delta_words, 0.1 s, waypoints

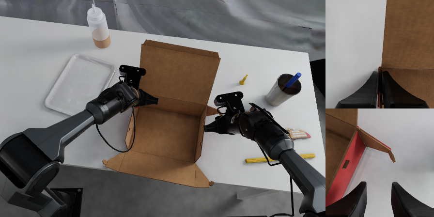R 228 738 288, -8 93 36, 97 0 22, 28. L -55 745 383, 9 88 46, 98 0 -19, 5. Camera 851, 4 91 41, 100 -5 0

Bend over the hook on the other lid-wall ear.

R right 6 up 9 away 12 tipaway 4 ccw 2 tipleft 1 open 1 L left 1 down 3 near 1 tipaway 0 close 5
